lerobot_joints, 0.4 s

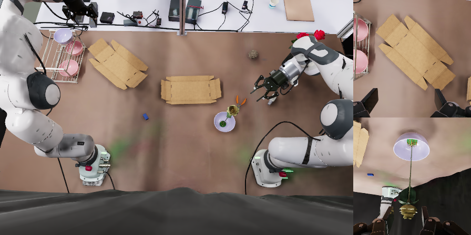R joints -11 -7 2 -138 40 83 29, 307 -393 283, -50 72 -48, -80 -60 -6, 47. L joints 1 7 -6 -85 0 96 -8, 611 490 456, 6 -2 -100, 7 -100 2, 88. Camera -147 4 1219, 32 2 -95, 3 -100 -1
{"right_j1.pos": -11.0, "right_j2.pos": -6.6, "right_j3.pos": 1.8, "right_j4.pos": -138.1, "right_j5.pos": 39.8, "right_j6.pos": 83.0, "right_j7.pos": 29.0, "right_grip.pos": 54, "left_j1.pos": 1.2, "left_j2.pos": 6.8, "left_j3.pos": -6.2, "left_j4.pos": -84.7, "left_j5.pos": 0.4, "left_j6.pos": 95.7, "left_j7.pos": -8.5, "left_grip.pos": 100}

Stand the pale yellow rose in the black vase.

{"right_j1.pos": -11.3, "right_j2.pos": -9.5, "right_j3.pos": 1.6, "right_j4.pos": -146.4, "right_j5.pos": 45.8, "right_j6.pos": 85.8, "right_j7.pos": 30.6, "right_grip.pos": 55, "left_j1.pos": 1.2, "left_j2.pos": 6.8, "left_j3.pos": -6.2, "left_j4.pos": -84.7, "left_j5.pos": 0.4, "left_j6.pos": 95.7, "left_j7.pos": -8.5, "left_grip.pos": 100}
